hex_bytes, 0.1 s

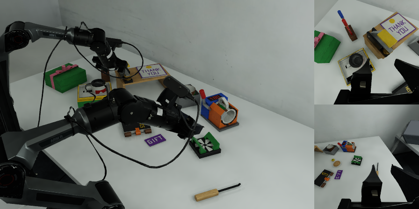R 86 474 641, 71 55 44, 53 -1 -85, 46. L -178 582 1160, 14 83 54, 95 4 -31, 69. Camera 738, 0 54 84, 100 1 0

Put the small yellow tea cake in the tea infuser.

80080080080080080087481F95983D7307D893669A
